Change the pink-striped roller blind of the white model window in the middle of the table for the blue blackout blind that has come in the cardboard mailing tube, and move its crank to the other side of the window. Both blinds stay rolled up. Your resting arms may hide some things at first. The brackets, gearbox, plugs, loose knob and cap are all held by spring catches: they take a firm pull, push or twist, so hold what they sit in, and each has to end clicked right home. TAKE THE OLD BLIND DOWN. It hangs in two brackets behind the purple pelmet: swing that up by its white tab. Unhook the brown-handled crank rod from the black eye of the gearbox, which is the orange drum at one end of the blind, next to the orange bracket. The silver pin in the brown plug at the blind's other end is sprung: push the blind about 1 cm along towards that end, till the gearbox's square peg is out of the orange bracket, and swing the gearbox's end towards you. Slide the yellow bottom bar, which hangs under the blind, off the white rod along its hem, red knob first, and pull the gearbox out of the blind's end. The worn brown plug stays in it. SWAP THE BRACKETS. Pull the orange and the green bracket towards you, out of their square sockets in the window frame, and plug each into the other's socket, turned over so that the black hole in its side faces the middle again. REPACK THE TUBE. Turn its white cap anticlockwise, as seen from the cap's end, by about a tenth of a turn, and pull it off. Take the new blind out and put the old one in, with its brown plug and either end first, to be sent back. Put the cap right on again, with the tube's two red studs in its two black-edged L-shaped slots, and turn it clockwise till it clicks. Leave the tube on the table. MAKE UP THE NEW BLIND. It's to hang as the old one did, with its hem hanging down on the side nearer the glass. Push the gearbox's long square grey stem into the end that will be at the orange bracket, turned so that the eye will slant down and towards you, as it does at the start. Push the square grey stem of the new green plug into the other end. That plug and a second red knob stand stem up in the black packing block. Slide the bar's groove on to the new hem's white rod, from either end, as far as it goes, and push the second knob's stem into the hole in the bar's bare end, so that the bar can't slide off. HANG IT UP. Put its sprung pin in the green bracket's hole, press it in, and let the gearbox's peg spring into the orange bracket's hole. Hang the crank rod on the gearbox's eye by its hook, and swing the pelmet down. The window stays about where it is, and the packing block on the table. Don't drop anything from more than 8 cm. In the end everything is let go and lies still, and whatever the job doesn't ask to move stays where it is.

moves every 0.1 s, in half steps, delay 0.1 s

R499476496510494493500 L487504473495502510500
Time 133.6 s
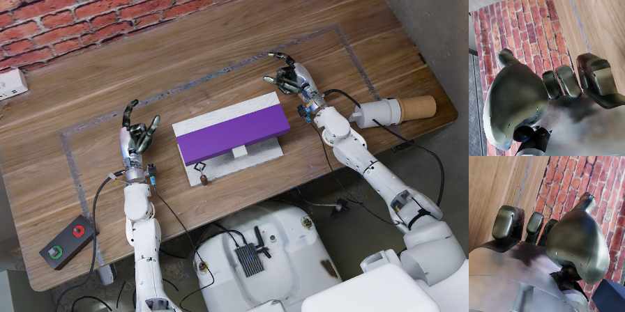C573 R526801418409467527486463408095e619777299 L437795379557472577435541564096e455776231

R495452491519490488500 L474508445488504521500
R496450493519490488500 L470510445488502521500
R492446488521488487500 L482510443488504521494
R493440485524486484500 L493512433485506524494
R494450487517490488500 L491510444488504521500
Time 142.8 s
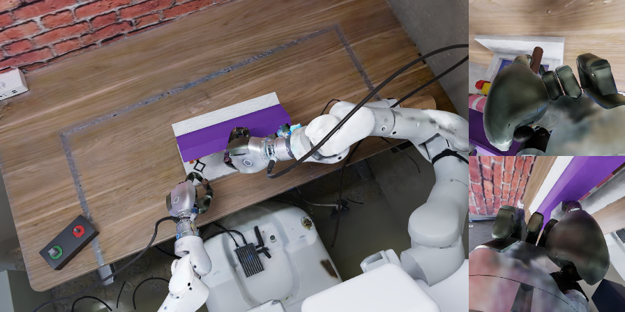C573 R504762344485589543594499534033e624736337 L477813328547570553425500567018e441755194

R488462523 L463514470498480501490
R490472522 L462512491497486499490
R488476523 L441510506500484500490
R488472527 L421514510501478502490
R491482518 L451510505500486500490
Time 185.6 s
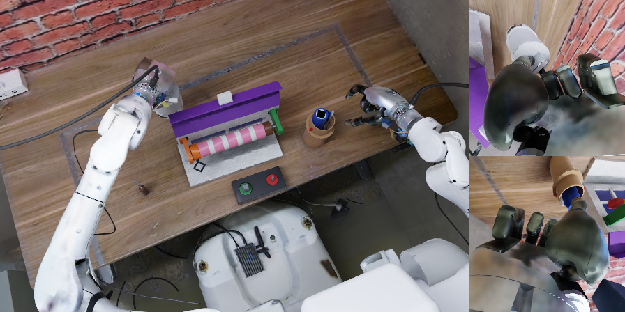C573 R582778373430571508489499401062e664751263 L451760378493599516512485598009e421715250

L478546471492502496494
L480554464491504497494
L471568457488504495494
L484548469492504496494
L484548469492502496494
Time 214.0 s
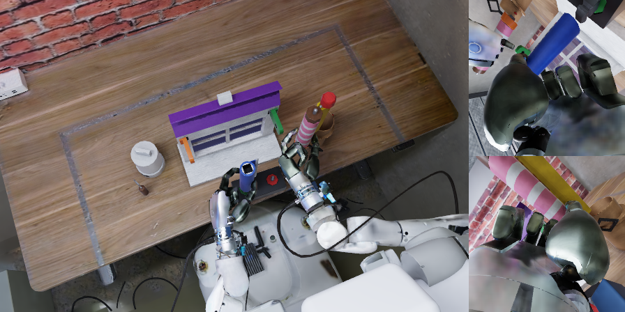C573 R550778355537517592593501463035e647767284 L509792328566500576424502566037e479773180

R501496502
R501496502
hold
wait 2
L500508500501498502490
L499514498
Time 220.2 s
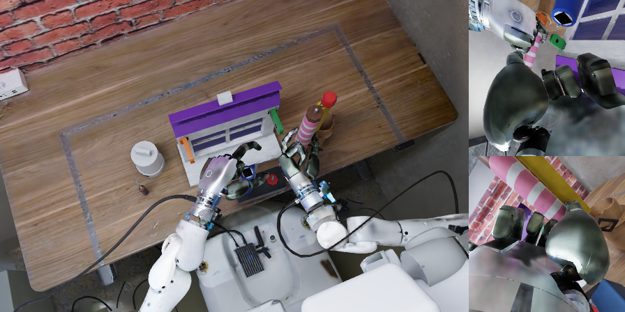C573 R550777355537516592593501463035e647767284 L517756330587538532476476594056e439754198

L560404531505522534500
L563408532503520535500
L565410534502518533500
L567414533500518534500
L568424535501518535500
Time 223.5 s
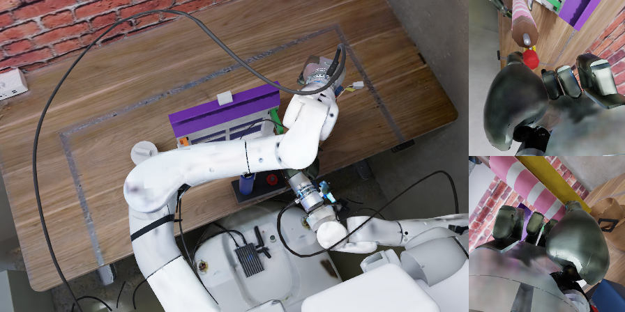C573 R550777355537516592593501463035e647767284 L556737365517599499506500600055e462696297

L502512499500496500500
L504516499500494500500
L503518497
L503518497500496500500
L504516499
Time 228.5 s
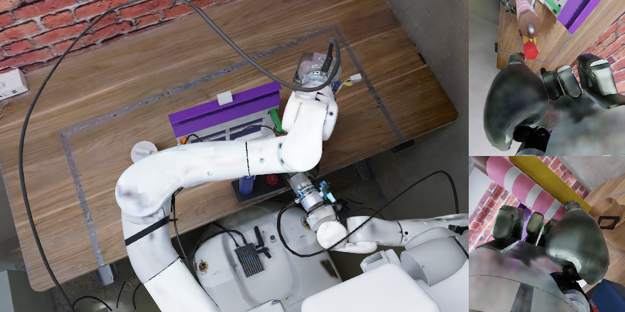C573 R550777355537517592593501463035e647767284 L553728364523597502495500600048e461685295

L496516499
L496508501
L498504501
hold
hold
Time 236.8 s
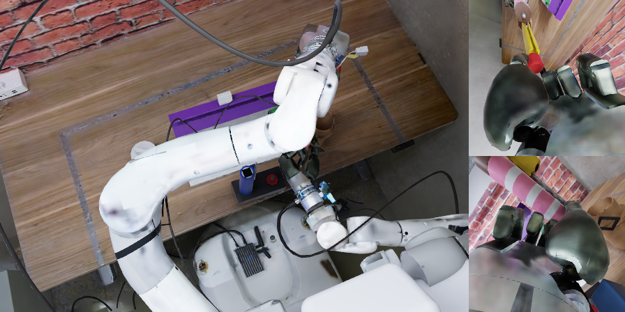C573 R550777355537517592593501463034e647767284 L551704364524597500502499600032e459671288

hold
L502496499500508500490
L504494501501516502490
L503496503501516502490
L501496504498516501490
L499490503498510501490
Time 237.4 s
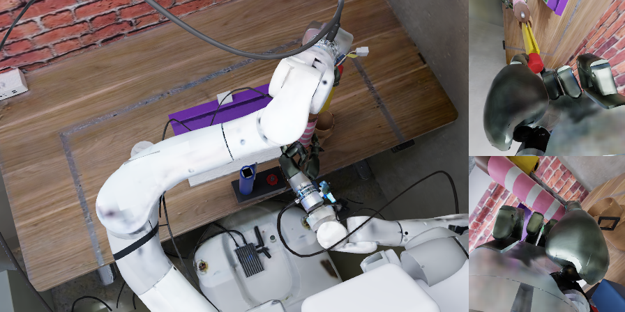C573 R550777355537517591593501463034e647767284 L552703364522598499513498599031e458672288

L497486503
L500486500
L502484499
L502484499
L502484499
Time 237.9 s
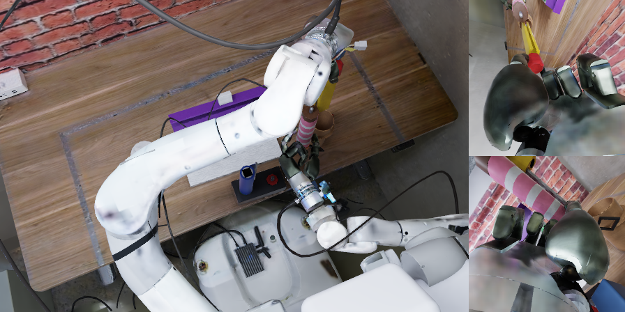C573 R550777355537517592593501463034e647767284 L551701365522598497515499599031e458672287

L502484499
L503482497
L503482497
L504482499
L504482499
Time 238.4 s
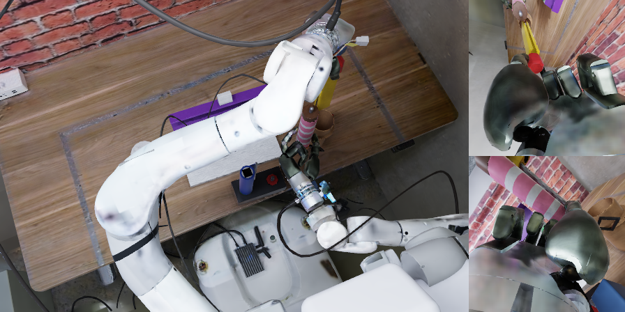C573 R550777355537517592593501463034e647767284 L551697365522598497515499599031e458670287

L503484497
L503482497
L501482497
L503484497
L503486497
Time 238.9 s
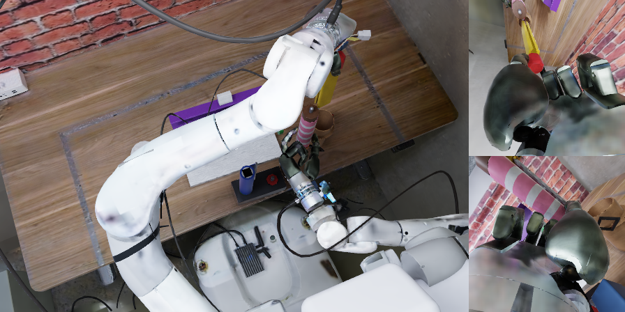C573 R550777355537517592593501463034e647767284 L551693365522598498515499599031e459668286

L503486497
L503486497
L505490496
L505496496
L505500494
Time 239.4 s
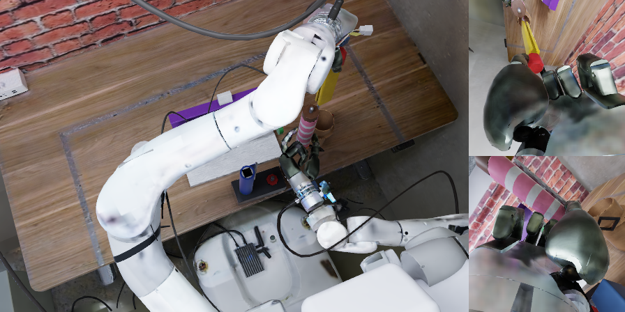C573 R550777355537517592593501463034e647767284 L551690365522597498515499599031e460667286

L503500495
L503500497
L503500497
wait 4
L480480509501506496490
L459460517503512491490
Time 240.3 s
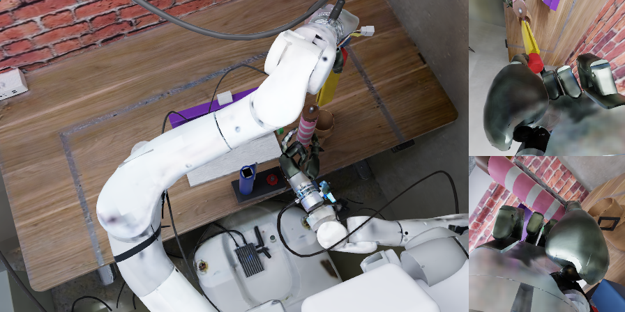C573 R550777355537517592593501463034e647767284 L551690364522598497517499599031e459667286

L438488524506506492490
L436528516507500496490
L441552506506502498490
L446560496505498503490
L452564488506494506490
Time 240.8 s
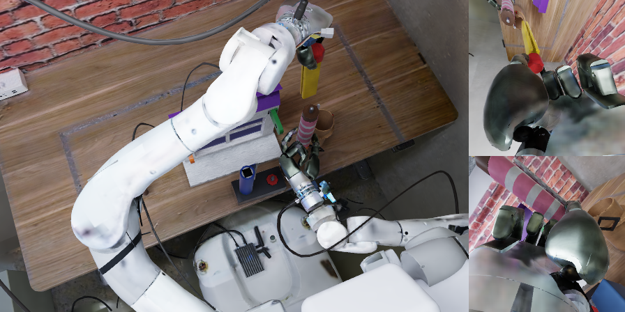C573 R550777355537517592593501463034e647767284 L538692367525597502521492597031e448674282

L460566479505496509490
L462566474501496510490
L466566471499494511490
L470566465499494511490
L481542479499498504490
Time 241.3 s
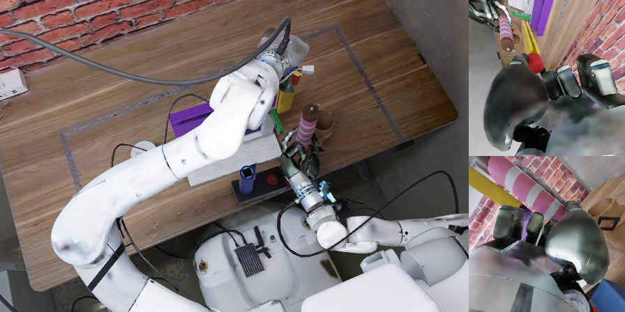C573 R550777355537517592593501463034e647767284 L529707361517598506518491598031e439680276

L484540476495500504490
L479548467491502505490
L478554459489502506490
L483538474493500504490
L487530479492502502490
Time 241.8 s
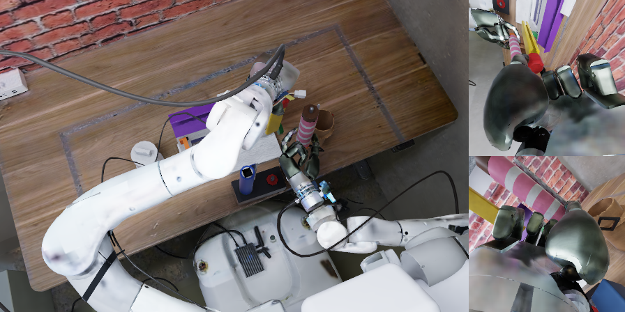C573 R550777355537517592593501463034e647767284 L525717353512599501519497598031e434683272

L486528477492504501490
L486528477492504501490
L488522483492504501490
L491518486494504500490
L491514490
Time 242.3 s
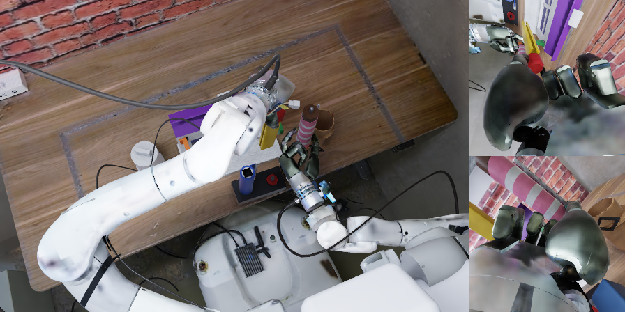C573 R550777355537517592593501463034e647767284 L523723348511599494523503597031e432685270

L493512490496502499490
L494512489
L493512492496502499490
L493512492
L494508495
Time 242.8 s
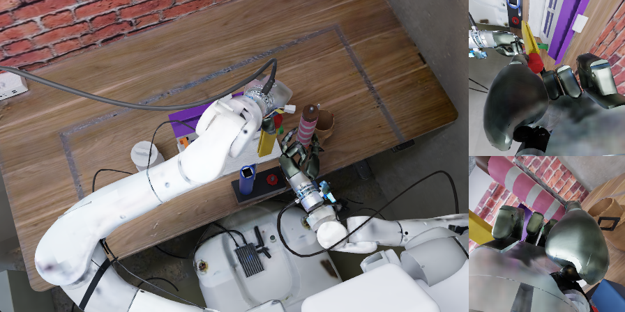C573 R550777355537517592593501463034e647767284 L522725345511599491525506597031e431686268

L496504499
hold
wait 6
L494502489502500499490
L491502480504502499490
L491502478504502499490
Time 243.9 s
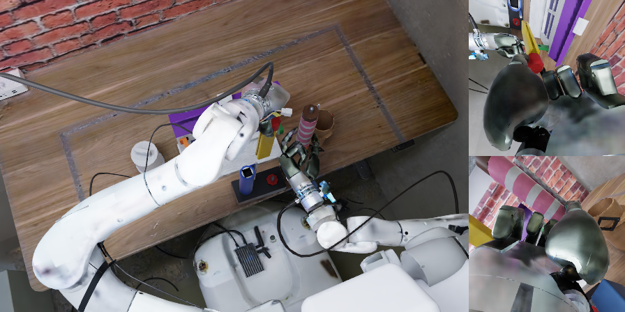C573 R550777355537517592593501463034e647767284 L520726343511599491525506597031e429687266

L494502487
L494502489502502499490
L496500487504502499490
L495500485
L495502485504500499490
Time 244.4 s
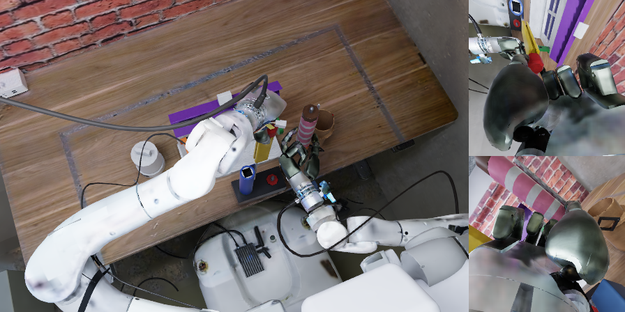C573 R550777355537517592593501463034e647767284 L519727340512599493527503596031e426689261

L494502487
L495502491
L499500496
hold
hold
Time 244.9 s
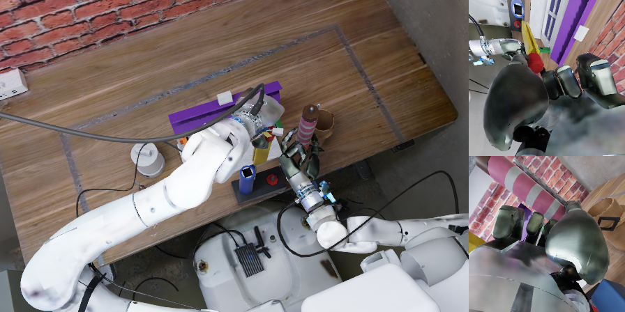C573 R550777355537517592593501463034e647767284 L518727338513599495527502596031e425690258

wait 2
L497504499502502499490
L497506499
L497512499
L500514500
L499514498
L499516498
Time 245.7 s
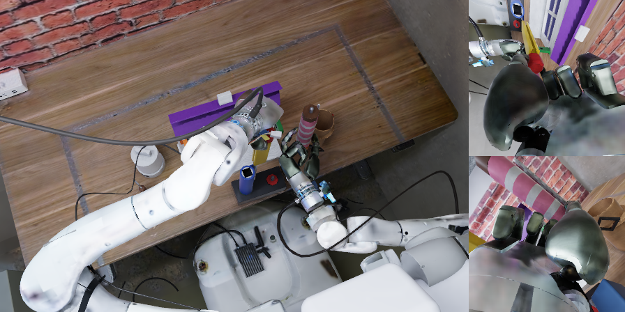C573 R550777355537517592593501463034e647767284 L517729337513599496528500596031e424691257

L500516500
L500516500
L500514500
L500516500
L499516498
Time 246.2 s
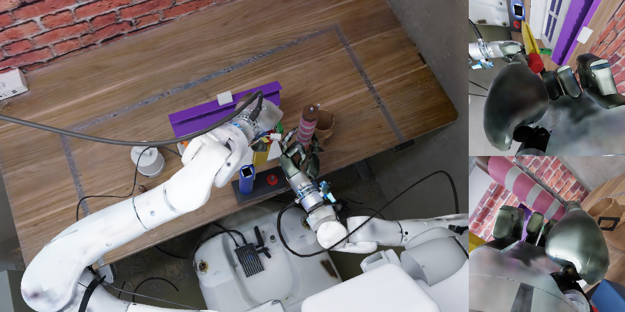C573 R550777355537517592593501463034e647767284 L518732337513599496528500596031e424692257

L499516498
L498516501
L498514501
L499508498
L499504498
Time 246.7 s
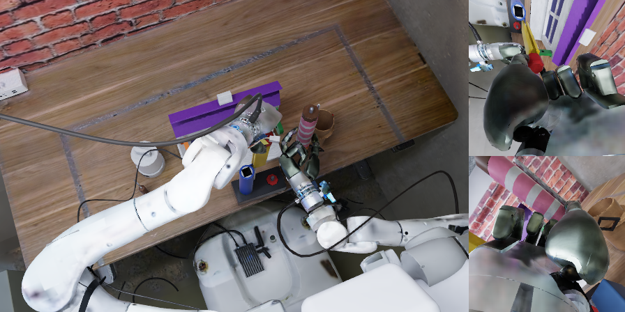C573 R550777355537517592593501463034e647767284 L517735337513599496528500596031e423694257

hold
hold
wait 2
R508498504490500514490 L498520501
R513498508481498527490 L498536501500498500490
R519488513478498530490 L497552499
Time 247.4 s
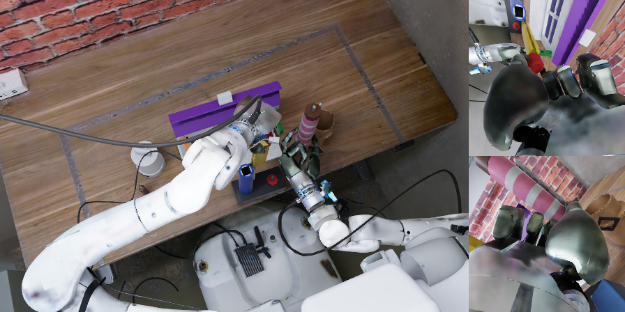C573 R550778355535524591593505463034e649765285 L517737338513599497527500596031e423695257

R523488514477500528490 L497558499497498499490
R522482516477500528490e538452500 L499568496
R520484517477500528490 L500578494
R516484512488502516490 L502554493
R514484512488500514490 L502554493
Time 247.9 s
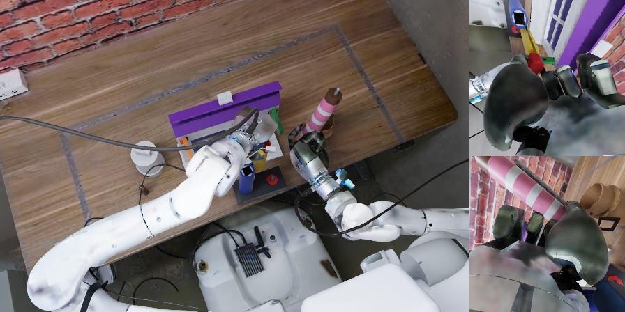C573 R555777358525550583590520461034e658753286 L517752338513599496526500597031e422702256

R514490510478498522490 L500562500
R512482513488500516490 L500552494
R511480513488502514490e517474486 L500552494
R509490510476500522490e520474471 L499562498
R511480513486502517490 L500552494
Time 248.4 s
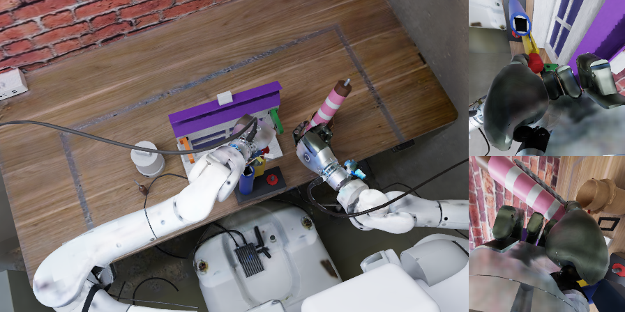C573 R557776359513570570586527457034e664743285 L517766338513599497526499596031e422708256

R513478515491504518490 L502538493
R507484508481502527490 L500534500
R508480512481504531490e511510442 L501538497e503528501
R511476515483506533490e505518444 L501534497e503526501
R506480513481504531490 L503520497498500501526
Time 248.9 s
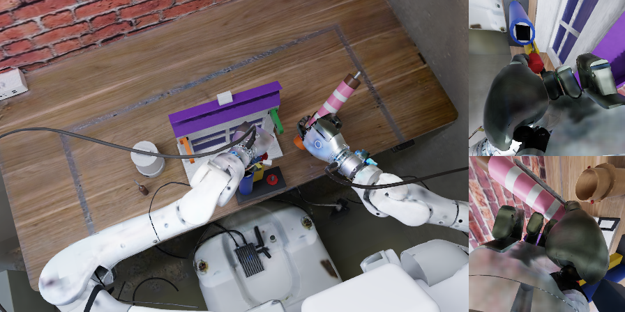C573 R557772361498580560579538452034e667741277 L517774338513599496526500597031e422713255

R507480515478504530490 L501506497498500501526
R504476513477504528490 L501502497498500501518
R502476514477502528490
R498474513477500526490
R498474513476502524490
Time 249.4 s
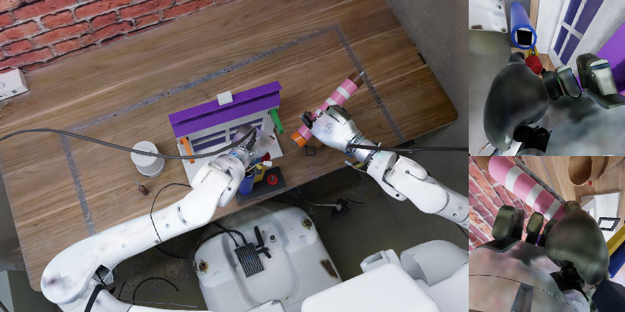C573 R556769361476589539567545441034e667744270 L517775337513599496526501597050e423715256

R495472512474500525490
R492474509472500526490
R494474513474500523490
R492476509473496521490
R492478507473496521490
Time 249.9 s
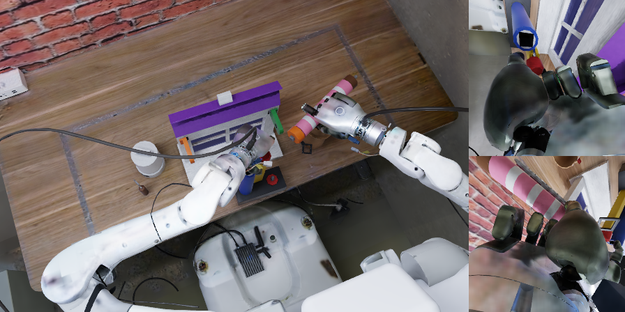C573 R553764361455588514559541430034e665746273 L517775337513599495526501597050e423715256

R489478506471496522490
R488482502471494520490
R489482504471492520490
R487484500468490519490
R487486500468490519490
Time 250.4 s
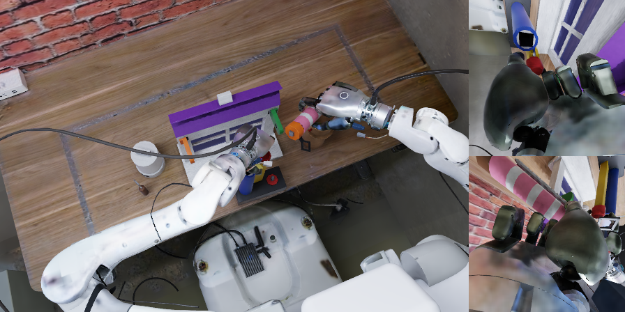C573 R549759359439578487557531424034e664746280 L517775337513599495526501597050e423715256

R485486499470490518490
R486490496469488516490
R485490492469486516490
R487492494468486517490
R487494492468486517490
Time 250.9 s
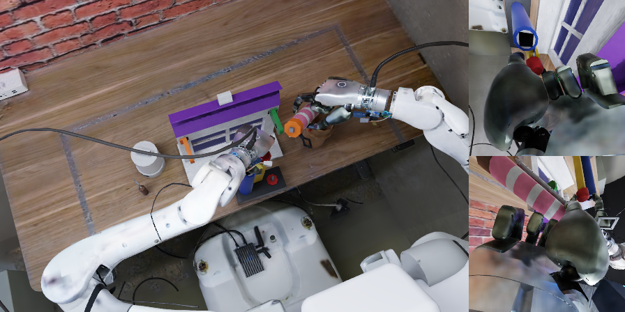C573 R545755357432560459562519424034e662744289 L517775337513599495526501597050e423715256

R486496490468488517490
R487498485468490519490
R489500485469492520490
R490502482467492521490
R491504480467492521490
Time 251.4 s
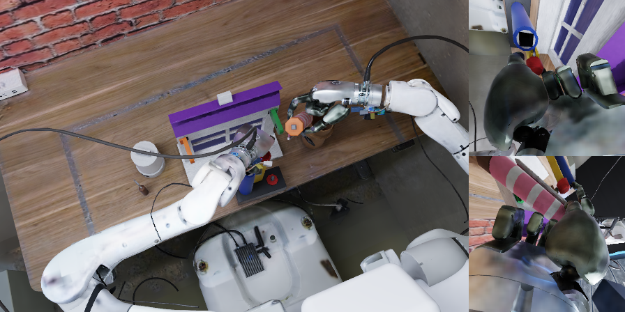C573 R541754352429533438568508427034e659746294 L517775337513599495526501597050e423715256

R495506477466492519490
R496508474466492519490
R498512473466492517490
R502514472466490517490
R504516472466488517490 L496470501
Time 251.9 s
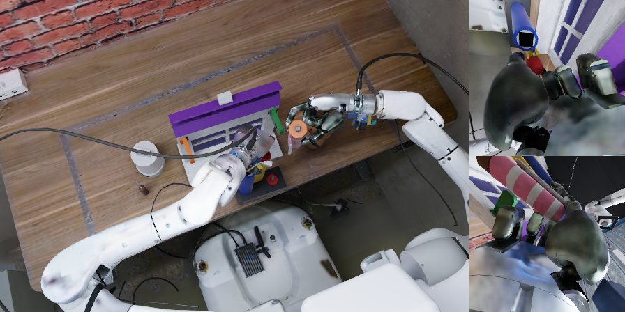C573 R540756345432501427573498432034e655754293 L517775337513599495526501597050e423714256

R506518473467488515490 L492440502
R503512484480492509490 L492446509
R501504497493498504490 L495446510506508500500
R501496502 L499438503504518499500
L494422513508518499500
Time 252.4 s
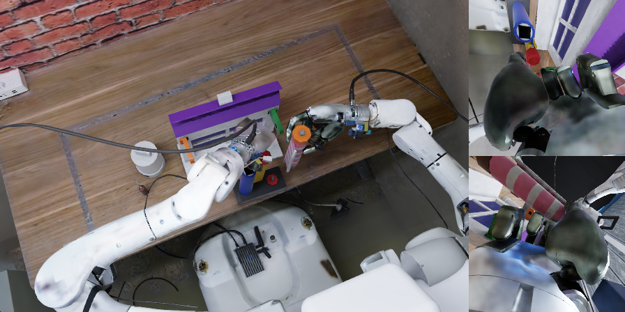C573 R541759340438483424578493438034e652759292 L517764337513599494531502595050e422709255

L495422516510518499500
L502424512508520498500
L504422511507520496500
L500446513508512498500
L506448511508514499500e503496510
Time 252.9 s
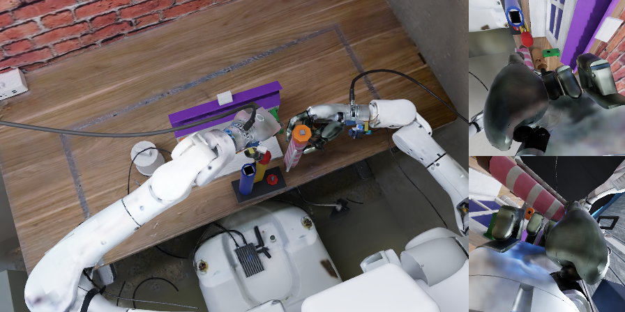C573 R541758340438483424578493438034e651759292 L518746339515599497547495588050e422702253

L516438505506522498500e507492521
L520428510508524498500
L521430512511526501500
L526430510511532503500
L519452508509522501500
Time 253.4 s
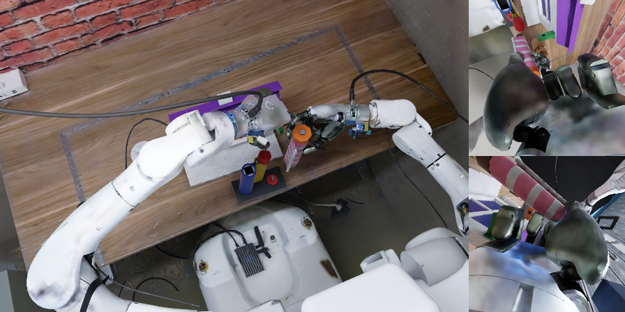C573 R541758341438482424578493438034e651759292 L523731340515599500565490576050e424699259

L520466510510522505500
L527470506511530509500
L535476504512536511500
L533488506511534513500
L531502505511534513500
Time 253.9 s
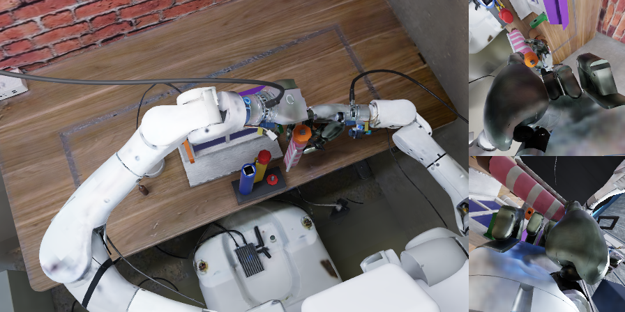C573 R541758341438482424578493438034e651759292 L529723341509599506583489555050e430694270

L530512503511534513500
L530520501509532514500
L527522500506528511500
L521518500504522507500e532508534
L515516501504516505500
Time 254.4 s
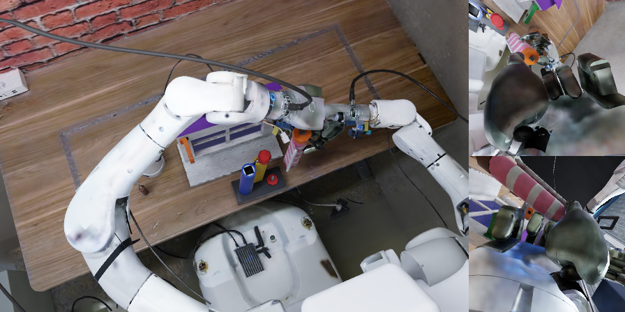C573 R541758341438482424578493438034e651759292 L536726341500599513596496529050e440692282

L513516500503514503500
L510514499501512504500
L510512499501512504500
L510514499501512504500
L510514499501512502500
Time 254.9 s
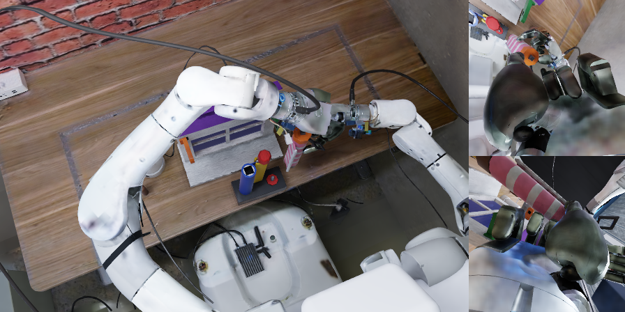C573 R541758341438482424578493438034e651759292 L539729341497599516599500517050e445694286

L508512499501508502500
L504508499
L501504497
hold
hold
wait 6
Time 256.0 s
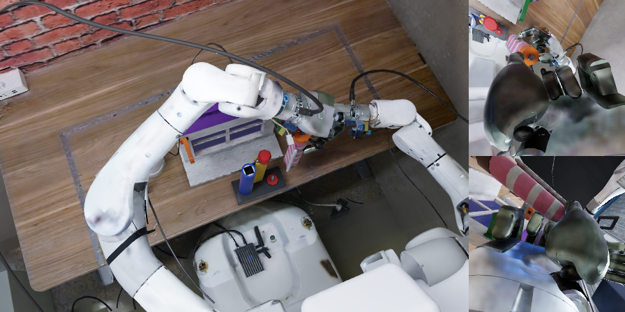C573 R541758341438482424578493438034e651759292 L540731341497599517599501513050e447694288

L497514505
L496526508
L497528505499500498500
L501514502
L500510500
L499510503499498498500
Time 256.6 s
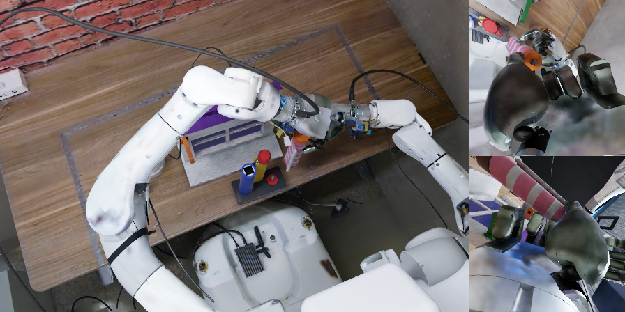C573 R541758341438482424578493438034e651759292 L540736342497599517599500513050e446698288

L497512503
L497512505
L499512504
L499512504
L499506503
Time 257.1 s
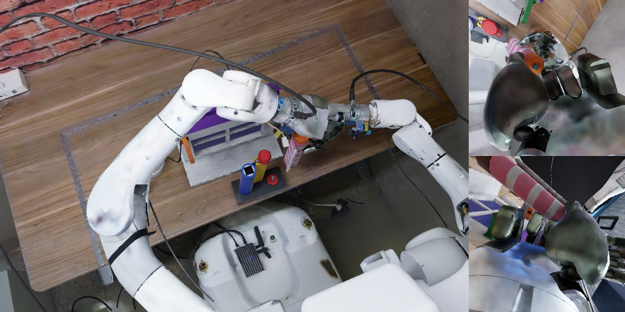C573 R541758341438482424578493438034e651759292 L539740343498599516599500514050e446700288

L500500500499500498460
L501498502499500498460
L499498503499500498464
L499498503500500500464
L499498503500500500464
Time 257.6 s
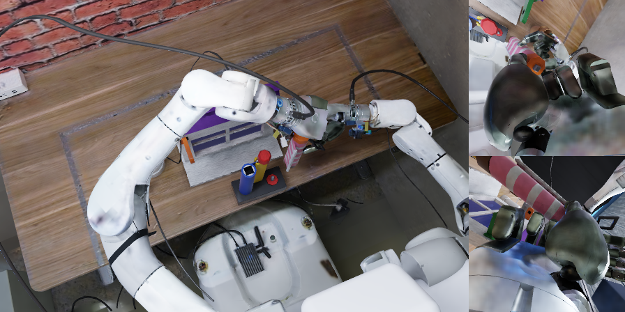C573 R541758341438482424578493438034e651759292 L539740343499599516599499513039e446701288

hold
hold
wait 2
L500488500
L500480500
L499472503
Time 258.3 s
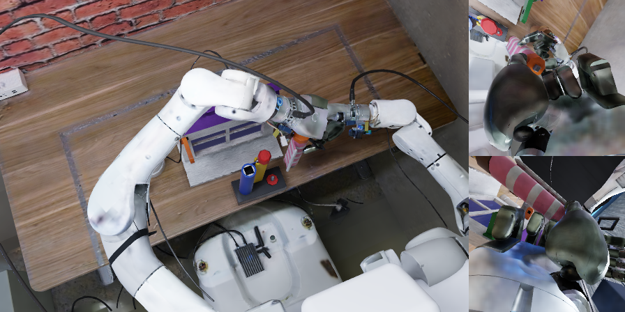C573 R541758341438482424578493438034e651759292 L539739343499599515599499513039e446700288

R500506500 L499466503
R500506500 L499458503
L498452501
L501468502
L503492501
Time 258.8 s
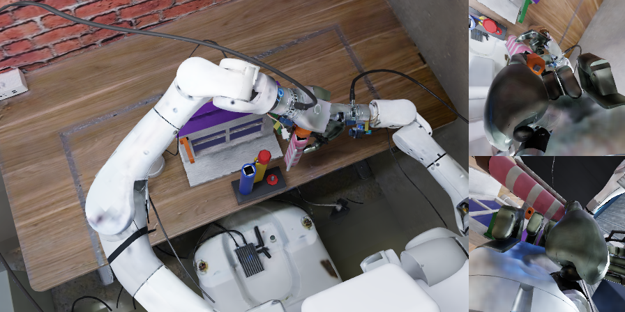C573 R541758341438482424578493438034e651759292 L539729344499599516599499514039e447694288

L501504497
L501502497
L501502497
L503502497
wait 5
L478482497503496501490
L455462496506492505490
